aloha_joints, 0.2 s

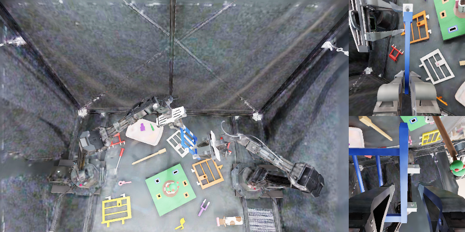R joints -37 -29 38 56 52 120, 86 -124 282, -19 83 -53, -97 -8 23, 35. L joints 30 25 -45 -23 83 -73, 194 -55 322, -15 -55 -82, -19 83 -53, 7. Camera -197 -1 1249, 44 -2 -90, 2 -100 3
[0.523, 0.430, -0.777, -0.402, 1.446, -1.273, 0.10, -0.650, -0.513, 0.658, 0.981, 0.909, 2.097, 0.54]

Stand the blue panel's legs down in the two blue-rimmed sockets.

[0.528, 0.429, -0.779, -0.405, 1.449, -1.274, 0.00, -0.757, -0.577, 0.646, 0.965, 1.025, 2.110, 0.55]
